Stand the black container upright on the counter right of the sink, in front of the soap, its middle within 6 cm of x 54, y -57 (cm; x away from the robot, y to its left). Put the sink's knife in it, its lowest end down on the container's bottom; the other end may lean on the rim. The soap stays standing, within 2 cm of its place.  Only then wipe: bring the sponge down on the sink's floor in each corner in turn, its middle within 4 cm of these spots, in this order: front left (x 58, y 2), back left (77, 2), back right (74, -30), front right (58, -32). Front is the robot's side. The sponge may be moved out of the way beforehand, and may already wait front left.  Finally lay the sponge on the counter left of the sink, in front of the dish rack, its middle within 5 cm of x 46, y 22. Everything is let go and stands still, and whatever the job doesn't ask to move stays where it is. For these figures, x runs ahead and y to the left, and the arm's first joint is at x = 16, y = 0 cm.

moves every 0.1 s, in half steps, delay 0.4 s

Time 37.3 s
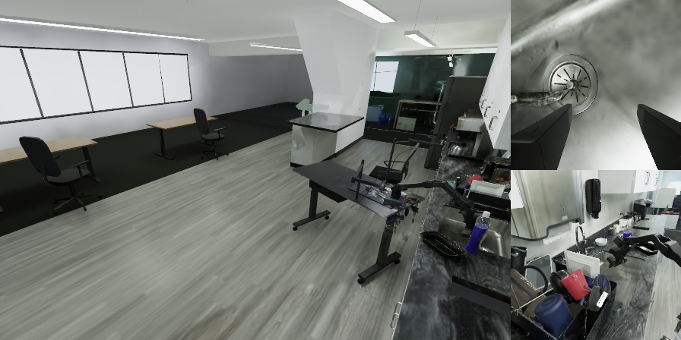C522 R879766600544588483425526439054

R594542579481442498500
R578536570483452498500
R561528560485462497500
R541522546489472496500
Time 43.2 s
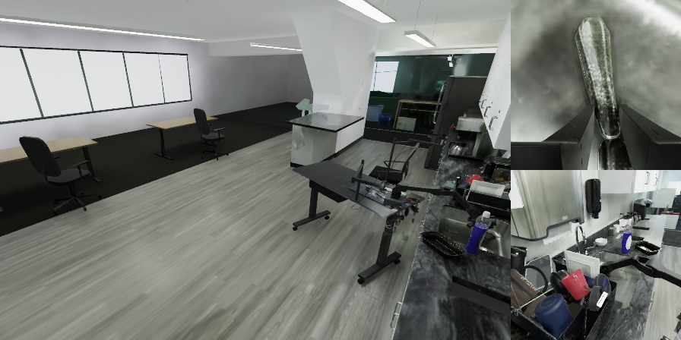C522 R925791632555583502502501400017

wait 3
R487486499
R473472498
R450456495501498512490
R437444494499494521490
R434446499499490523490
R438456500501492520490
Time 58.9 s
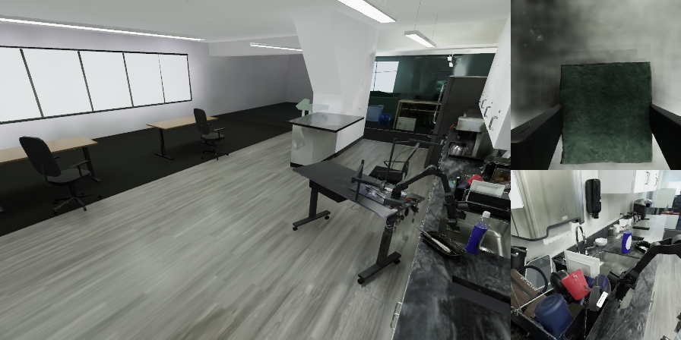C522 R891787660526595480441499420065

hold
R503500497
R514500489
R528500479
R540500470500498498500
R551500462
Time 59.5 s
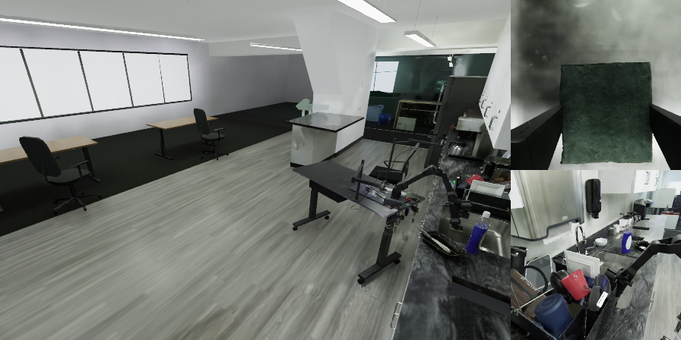C522 R893785658526595480440499420065

R556502456
R559502455500498498500
R559502453
R557502456498498499500
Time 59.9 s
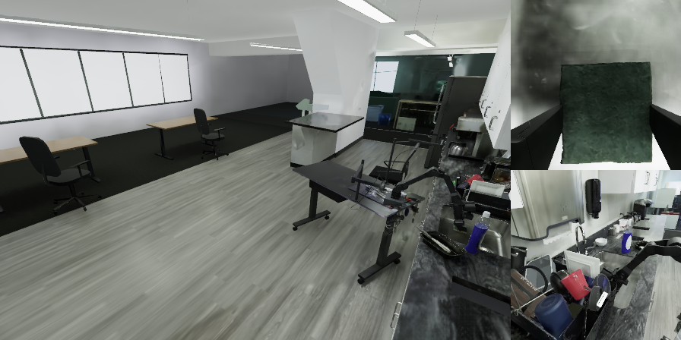C522 R899785654526594480441499420065

R552504459
R545502463498500499500
R537502467498498499500
R531504474
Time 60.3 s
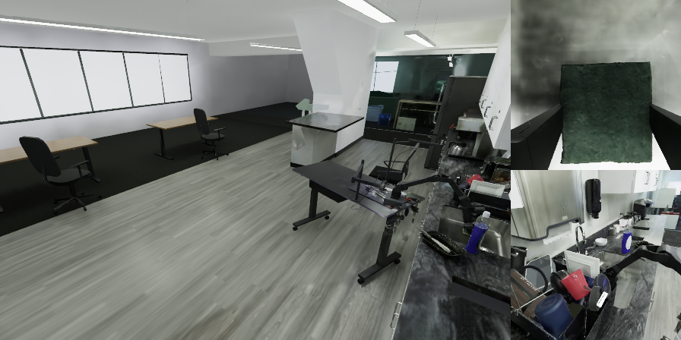C522 R911786645527594480442499419065

R524504478
R517502486500500498500
R510502491
R503500495
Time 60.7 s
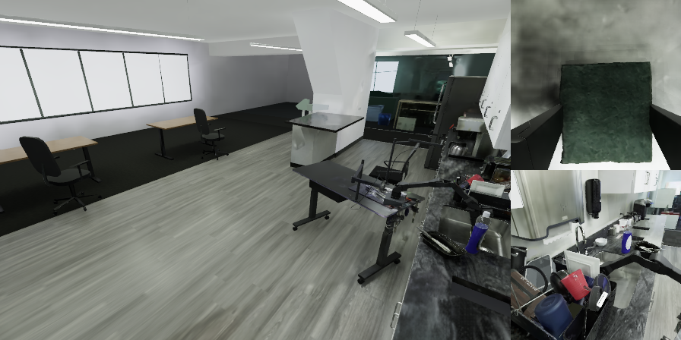C522 R919787638528594479442499418065

hold
hold
hold
hold
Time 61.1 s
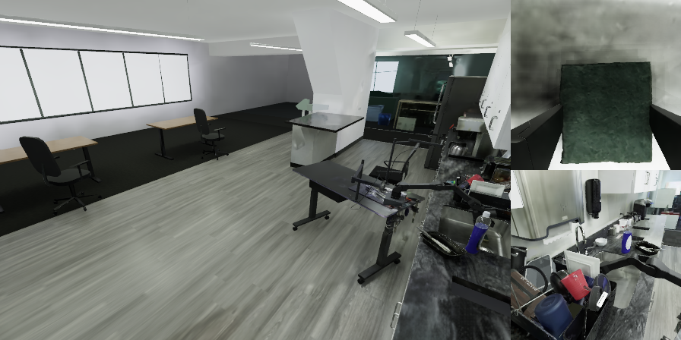C522 R922788635528593478443499418065

R502504500
R501506498
R502508500
R500510500
R500510500
R500508500
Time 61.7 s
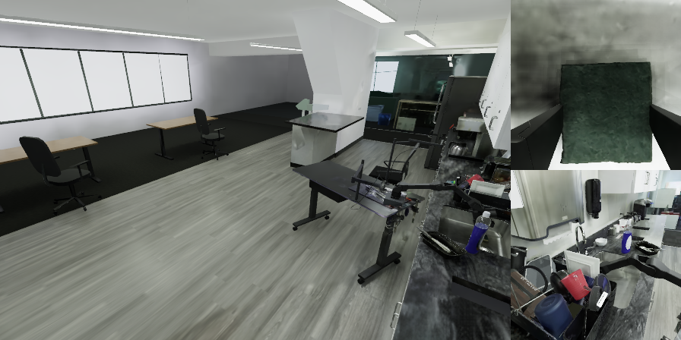C522 R922788635528593479443499418065

R500508500
R500508500
R500508500
R498512500
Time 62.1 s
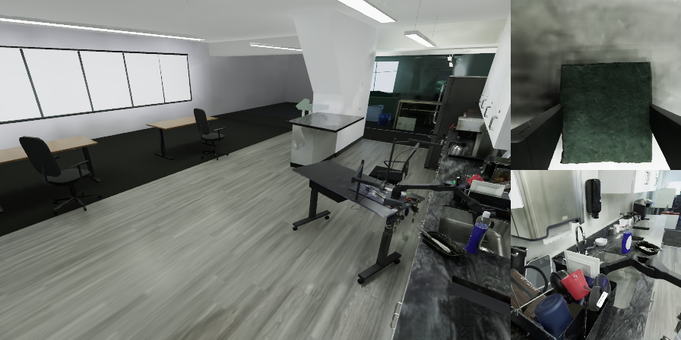C522 R922790635528593479443499418065

R498512500
R500500500
hold
hold
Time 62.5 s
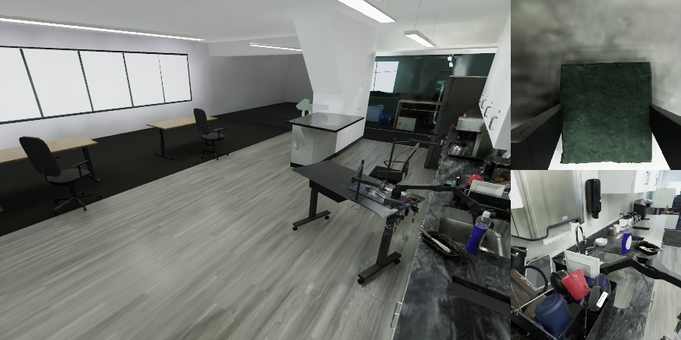C522 R923791635529593478443499418065

hold
hold
hold
R497490497
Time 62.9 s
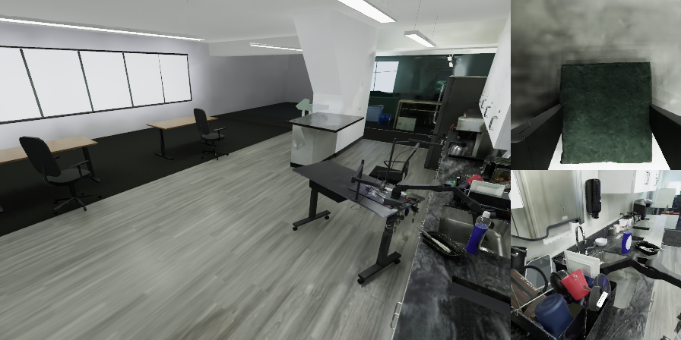C522 R923791635529593479443499418065

R495478495
R481468482
R472458468
R480474474
R494490491
R503498503
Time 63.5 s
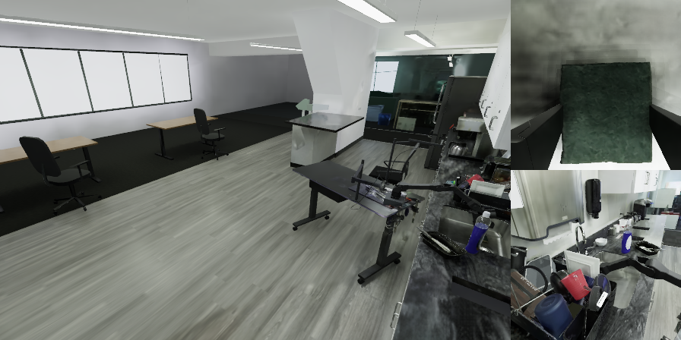C522 R922789635528594479443499418065

hold
hold
R501496498
R502496500
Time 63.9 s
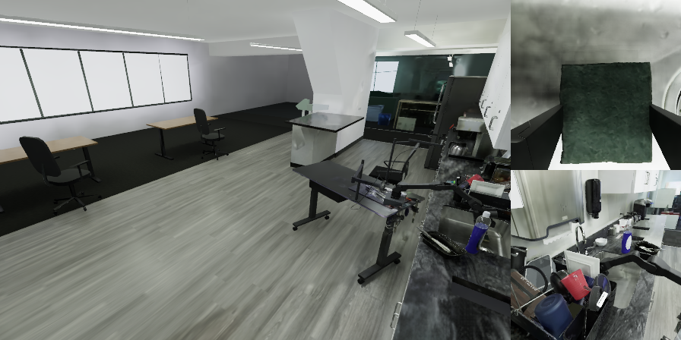C522 R919785631528594479443499418065

hold
hold
hold
R484502475498506499500
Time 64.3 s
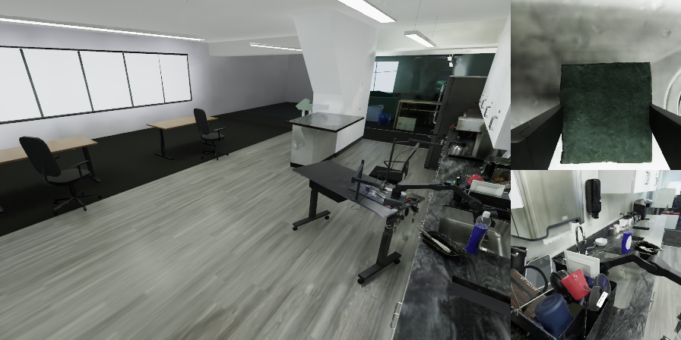C522 R919785631528594479443499418065

R438504410497522495500
R372508339494540493500
R316508299492552492500
R288510305490554492500
R302508347492548494500
R365506406495532497500
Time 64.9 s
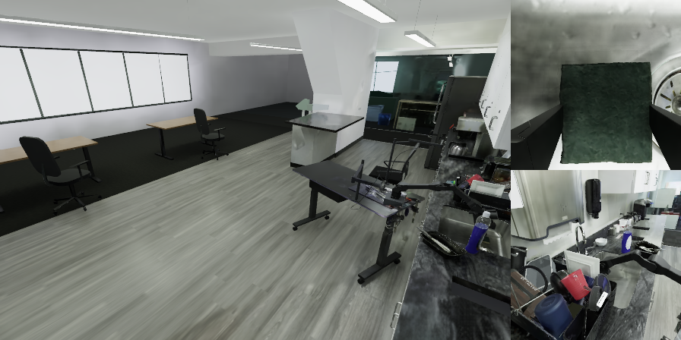C522 R911785620529592475435499424065

R445504466498512499500
R495502497
R505502503
hold
